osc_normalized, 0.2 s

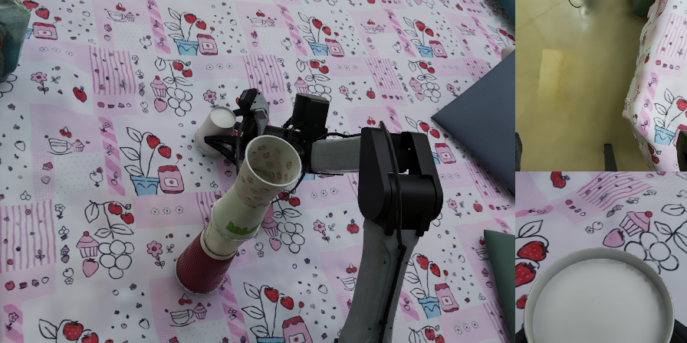R 515 -307 45, 72 60 -35, 64 -77 0, 61. L 269 277 322, 46 1 -89, 3 -100 0, 98. Camera 76 199 846, 32 -53 -79, -50 -80 33

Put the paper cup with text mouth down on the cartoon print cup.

[0.001, 0.000, 0.117, 0.001, 0.001, 0.003, -0.22, 0.000, 0.000, 0.000, 0.000, 0.000, 0.000, -1.00]
